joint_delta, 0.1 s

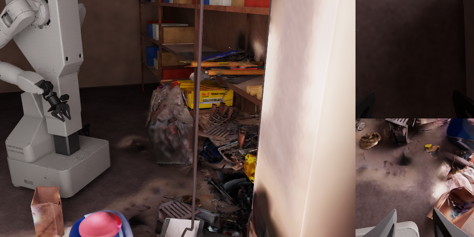R joints 53 -5 1 128 -12 -31 -14, 242 -242 593, 67 -10 -74, -14 -99 0, 42. L joints -23 4 39 -11 -28 -43 14, -139 357 161, 48 0 -87, 0 -100 0, 89. Torso joints -438. Base. Head 0 55. Camera 1475 -1590 1222, -36 87 -34, 92 38 0

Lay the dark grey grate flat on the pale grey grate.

R501500500500500500500501 L499513388507611498495500 B501500500
